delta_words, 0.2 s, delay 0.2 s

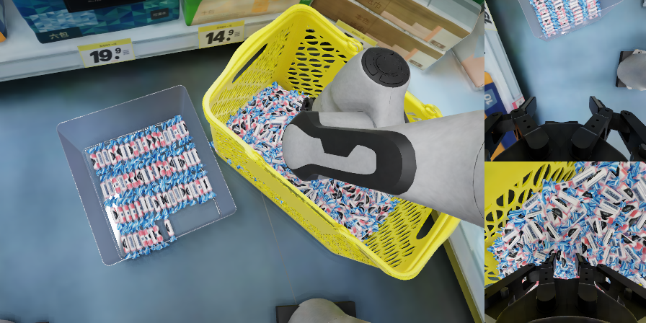R 265 749 248, 0 100 -1, 28 -1 -96, 32. L -345 514 142, -2 100 -1, 5 0 -100, 85. Camera 830, 16 96 25, 99 -16 0

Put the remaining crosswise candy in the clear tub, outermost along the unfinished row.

R down 5 away 3 tipaway 0 open 1
